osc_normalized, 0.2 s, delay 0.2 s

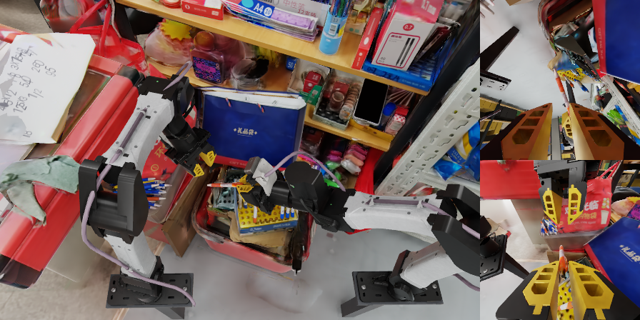R 216 77 163, 38 84 -37, 91 -41 1, 11. L 261 172 176, -22 -38 -90, 74 -67 10, 22. Camera -158 87 959, 49 0 -87, -1 -100 0

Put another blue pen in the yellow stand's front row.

[-0.041, -0.040, -0.006, -0.353, 0.140, 0.208, 1.00, -0.020, 0.155, -0.092, 0.075, -0.188, -0.615, 0.52]
